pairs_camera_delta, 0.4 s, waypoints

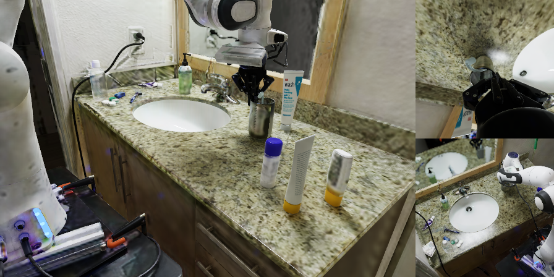R 137 -114 874, 8 84 54, -83 -24 50, 8. Camera 377, 2 -90 -43

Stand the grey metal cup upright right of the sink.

position x=+13 y=-4 z=+11 rotation rx=+1.2 ry=+0.5 rz=+0.5 grip=-8
